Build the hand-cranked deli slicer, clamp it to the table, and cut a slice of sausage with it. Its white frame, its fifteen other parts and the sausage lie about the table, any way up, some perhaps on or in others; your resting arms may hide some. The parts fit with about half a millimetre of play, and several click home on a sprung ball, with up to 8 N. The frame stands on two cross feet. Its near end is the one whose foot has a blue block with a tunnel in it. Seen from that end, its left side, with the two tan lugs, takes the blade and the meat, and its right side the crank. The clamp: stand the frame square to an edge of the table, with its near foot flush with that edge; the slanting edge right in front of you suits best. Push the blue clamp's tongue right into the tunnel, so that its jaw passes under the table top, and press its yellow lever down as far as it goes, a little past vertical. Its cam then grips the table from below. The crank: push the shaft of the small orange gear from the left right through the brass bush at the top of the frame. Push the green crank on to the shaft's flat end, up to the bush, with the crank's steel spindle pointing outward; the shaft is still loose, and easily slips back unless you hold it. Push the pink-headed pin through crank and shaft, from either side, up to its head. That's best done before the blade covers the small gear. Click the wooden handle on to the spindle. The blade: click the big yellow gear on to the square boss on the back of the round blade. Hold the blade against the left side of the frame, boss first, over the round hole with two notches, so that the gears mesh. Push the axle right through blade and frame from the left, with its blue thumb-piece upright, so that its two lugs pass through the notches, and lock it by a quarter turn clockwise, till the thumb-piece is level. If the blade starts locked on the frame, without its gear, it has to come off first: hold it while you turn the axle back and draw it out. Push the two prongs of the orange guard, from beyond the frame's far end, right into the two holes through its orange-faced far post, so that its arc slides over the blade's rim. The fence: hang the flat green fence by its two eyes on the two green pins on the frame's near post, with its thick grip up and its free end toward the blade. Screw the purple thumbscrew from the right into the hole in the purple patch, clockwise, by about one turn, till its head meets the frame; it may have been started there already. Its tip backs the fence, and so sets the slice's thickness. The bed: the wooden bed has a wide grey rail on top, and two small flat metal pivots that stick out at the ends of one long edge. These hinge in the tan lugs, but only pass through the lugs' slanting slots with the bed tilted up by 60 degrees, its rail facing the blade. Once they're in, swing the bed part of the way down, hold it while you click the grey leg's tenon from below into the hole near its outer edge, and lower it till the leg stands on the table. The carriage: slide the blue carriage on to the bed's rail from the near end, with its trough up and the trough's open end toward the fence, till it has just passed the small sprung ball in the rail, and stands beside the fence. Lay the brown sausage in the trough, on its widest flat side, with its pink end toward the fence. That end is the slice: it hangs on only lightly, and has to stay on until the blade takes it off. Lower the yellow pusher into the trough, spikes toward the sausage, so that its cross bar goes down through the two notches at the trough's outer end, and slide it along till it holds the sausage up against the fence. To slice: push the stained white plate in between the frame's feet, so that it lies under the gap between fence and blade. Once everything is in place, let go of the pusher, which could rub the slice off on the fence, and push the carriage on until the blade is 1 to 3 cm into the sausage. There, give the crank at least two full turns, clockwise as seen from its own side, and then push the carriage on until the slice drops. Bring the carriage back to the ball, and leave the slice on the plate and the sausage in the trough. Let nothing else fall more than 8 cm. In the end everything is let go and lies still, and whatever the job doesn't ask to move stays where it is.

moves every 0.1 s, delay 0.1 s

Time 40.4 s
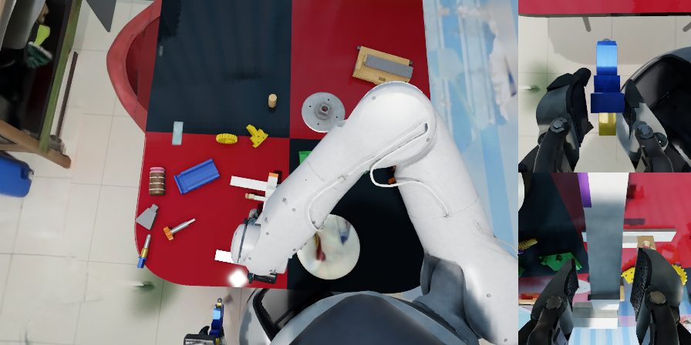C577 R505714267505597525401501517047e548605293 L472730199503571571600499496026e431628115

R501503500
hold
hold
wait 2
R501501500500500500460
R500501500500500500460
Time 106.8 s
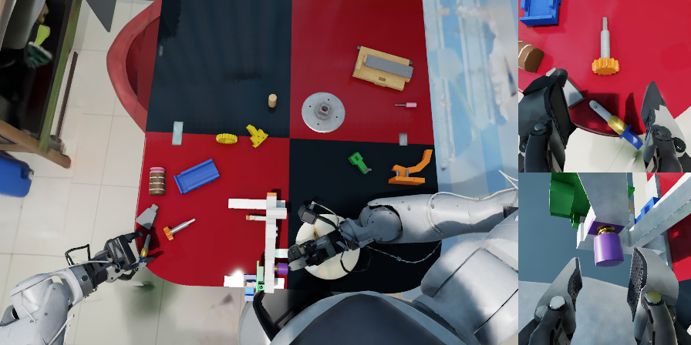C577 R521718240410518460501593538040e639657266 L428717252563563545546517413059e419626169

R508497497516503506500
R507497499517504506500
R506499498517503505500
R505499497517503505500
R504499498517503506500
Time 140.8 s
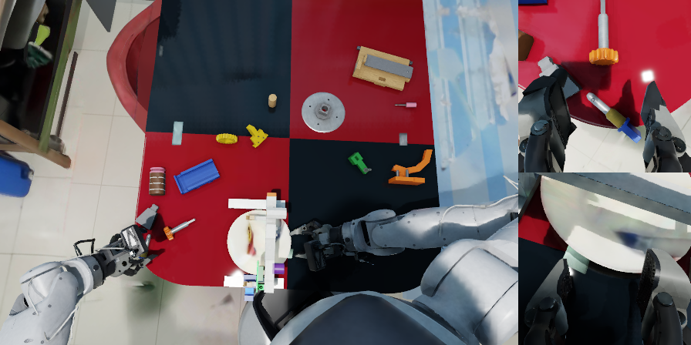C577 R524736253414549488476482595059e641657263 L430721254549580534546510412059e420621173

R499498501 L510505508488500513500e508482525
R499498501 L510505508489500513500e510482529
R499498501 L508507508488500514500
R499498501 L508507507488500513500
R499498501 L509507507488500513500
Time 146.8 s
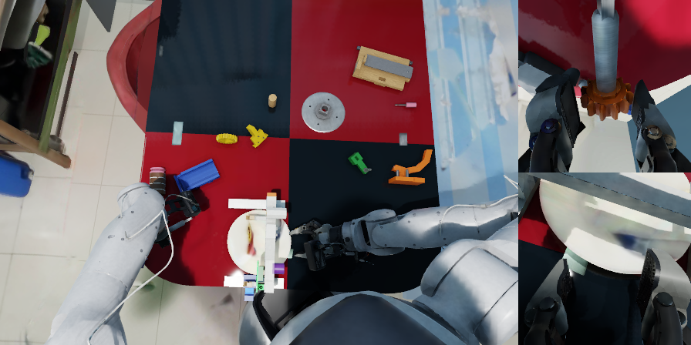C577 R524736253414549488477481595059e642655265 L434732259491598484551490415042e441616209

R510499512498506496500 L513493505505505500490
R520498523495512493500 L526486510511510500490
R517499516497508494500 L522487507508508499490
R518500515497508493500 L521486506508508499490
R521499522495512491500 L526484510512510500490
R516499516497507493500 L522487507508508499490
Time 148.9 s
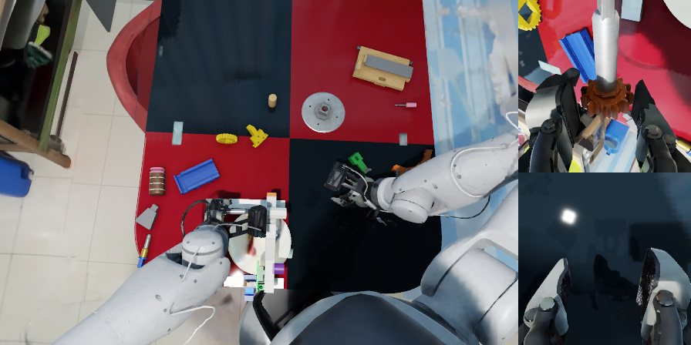C577 R560733294454587520550506587059e623608291 L479709275501587548497548413042e437601201

R514496522498508494500 L510499499e499504501
R522498525495513492500 L502499500e497504499
R515496523498509495500
R514496521498508495500
R517498520496509493500
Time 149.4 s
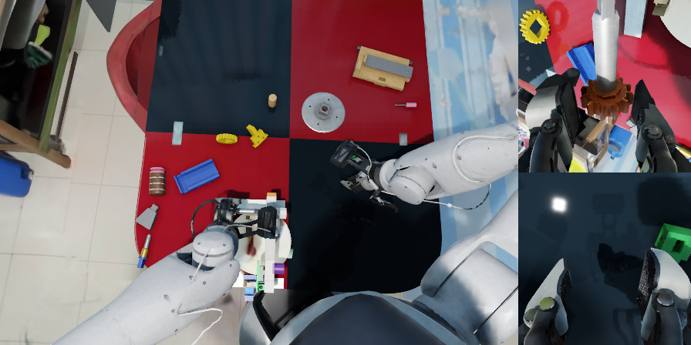C577 R568732303468592521564505577059e621602290 L482709275503587549496549413042e437602202

R515497523498509494500
R507497515500505497500
R506498511499504498500
R507498511498505497500
R507497513499504497500
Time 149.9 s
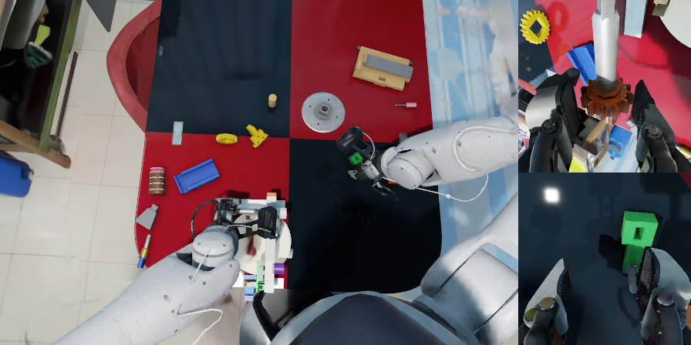C577 R574732310477595520573503568059e620599289 L482709275503587549496549413042e437602202

R505498511500503498500
R505499509500503498500
R504499508499503498500
R503499507
R503499507500502499500
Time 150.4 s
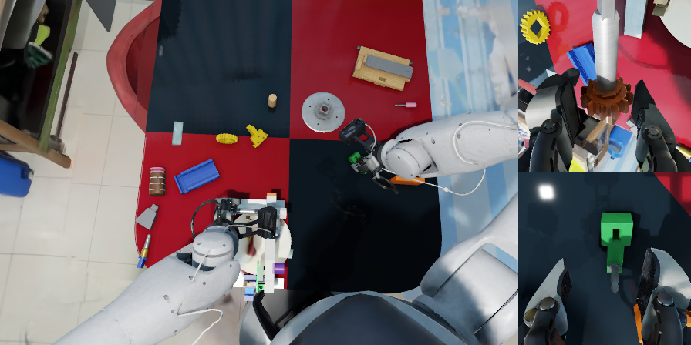C577 R576731313482596520576501565059e619599289 L482709275503587549496549413042e437602202

R505499506499503498500
R503499505
R501499504
hold
hold
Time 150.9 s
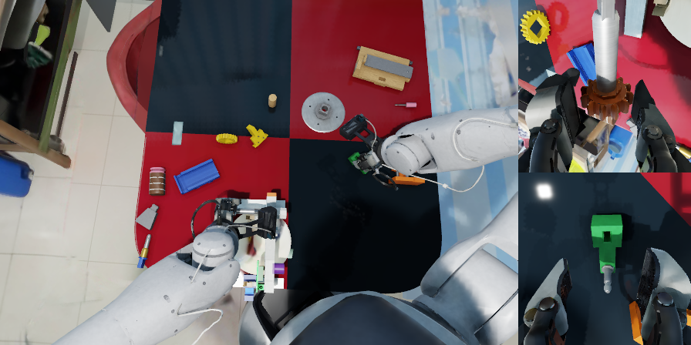C577 R577731315484597519578501563059e619599289 L482709275503587549496549413042e437602202

hold
L503500499501499501490
L505500498
L508501498
L506501499
L506500500
L506500500
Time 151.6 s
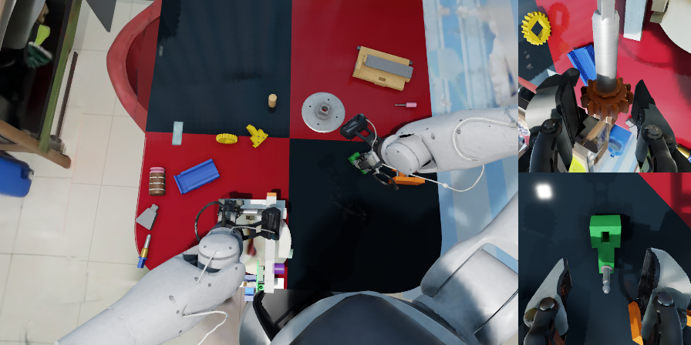C577 R577731315484597519578501563059e619599289 L484709274502587549496550413042e438602203

L507500500
L500500500
L500500500
hold
hold
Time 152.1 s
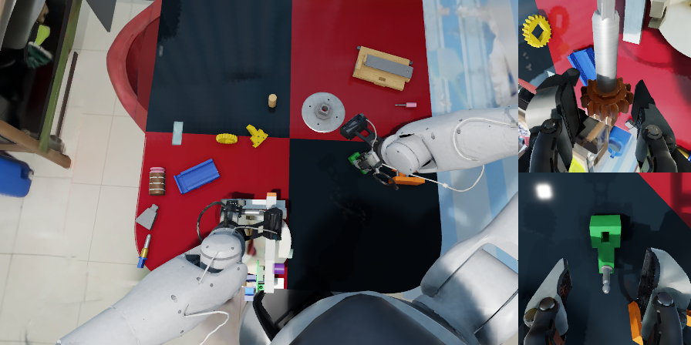C577 R577731315484597519578501563059e619599289 L485709274502587549496549413041e438603203

L502499501
L504499501
L506499501
L507500501
L507500500
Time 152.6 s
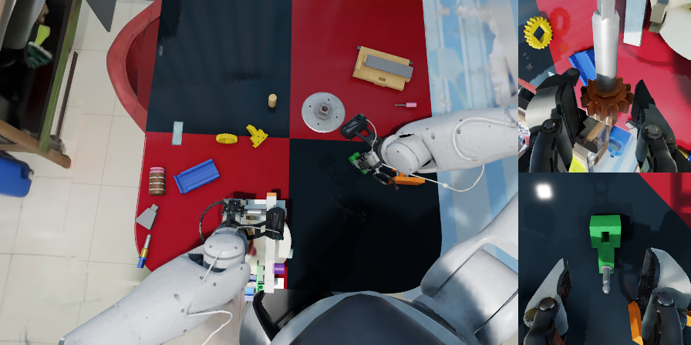C577 R577731315484597519578501563059e619599289 L487709275502587549496549413041e439603204

L507500500
L508500500
L508500500
L507500500
L507500500
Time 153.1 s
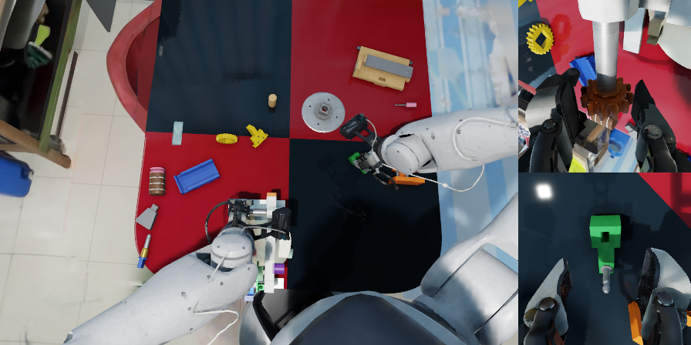C577 R577731315484597519578501563059e619599289 L490709274501587549496549413041e441603206

L507500500
L509500500
L500500500500500500490
hold
L498500500
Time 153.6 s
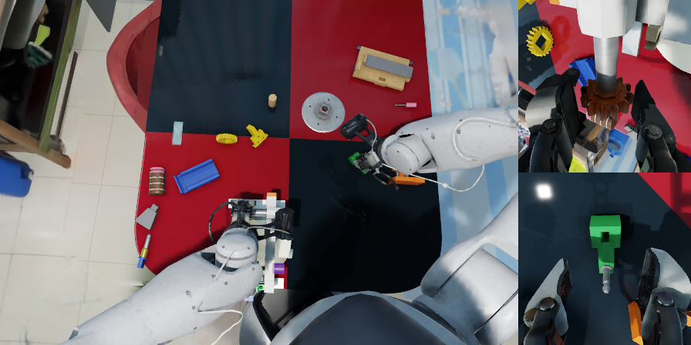C577 R577731315484597519578501563059e619599289 L491709274501587549497549413042e441603207

hold
L501500500
L504500500
L507500500
L508500500
L507500500
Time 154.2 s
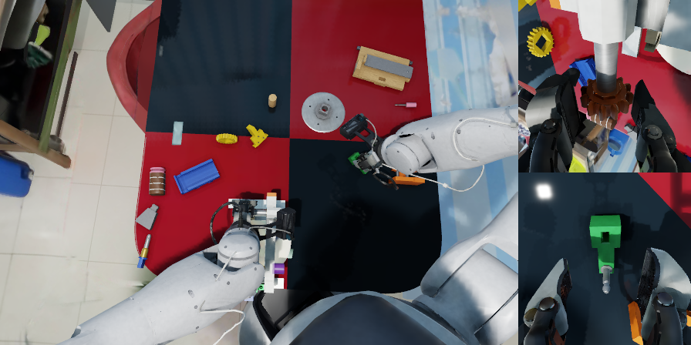C577 R577731315484597519578501563059e619599289 L492709274500587549496549413041e442604208

L507500500
L508500500
L507500500
L507500500
L507500500
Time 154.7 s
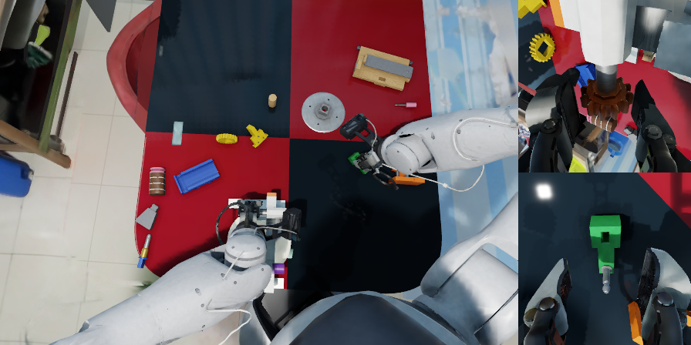C577 R577731315484597519578501563059e619599289 L496709274500587549496549413041e444604209

L507501500
L507501501
L508500500
L507500500
L507500500
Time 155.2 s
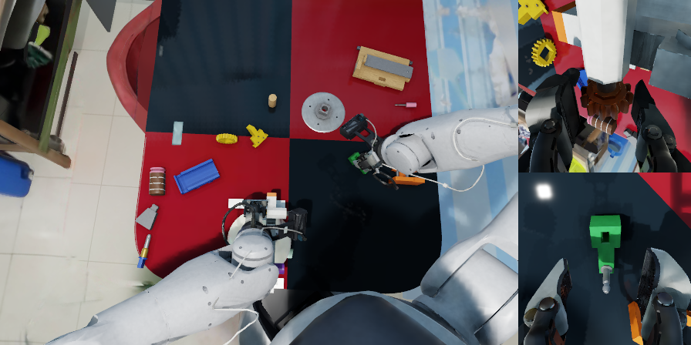C577 R577731315484597519578501563059e619599289 L499709274501587549496549413041e445605211

L507501500
L506500501
L505500501
L505500500
L505500500e499505501
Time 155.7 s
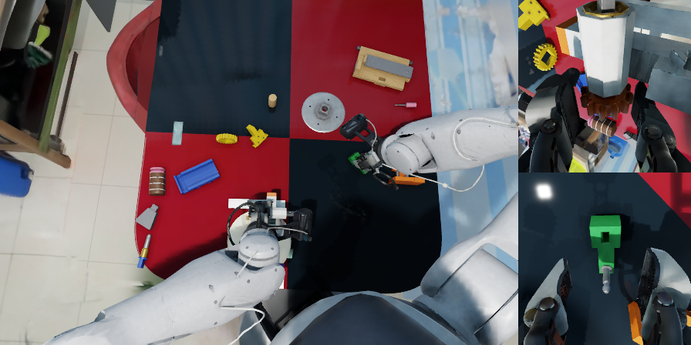C577 R577731315484597519578501563059e619599289 L502709274501587549496549413041e447606212

L505500500e499505501
L504501500
L504501500
L500500500
hold
